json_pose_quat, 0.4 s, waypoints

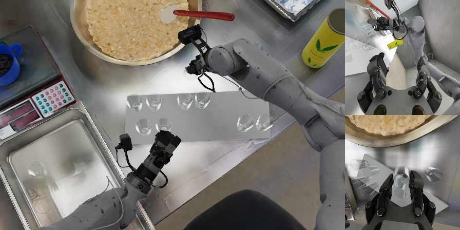R 602 -268 126, 46 19 -87, 4 -98 -19, 43. L 409 -78 217, 37 -91 18, -43 1 90, 81. Camera 194 53 1194, 27 -16 -95, -51 -86 0
{"right": {"position": [0.602, -0.268, 0.126], "rotation": [0.097, -0.966, 0.001, -0.238], "gripper": 0.043}, "left": {"position": [0.409, -0.078, 0.217], "rotation": [0.709, 0.640, -0.006, 0.295], "gripper": 0.081}}

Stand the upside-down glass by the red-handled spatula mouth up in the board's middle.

{"right": {"position": [0.533, -0.248, 0.157], "rotation": [0.331, -0.902, 0.003, -0.277], "gripper": 0.000}, "left": {"position": [0.409, -0.088, 0.217]}}
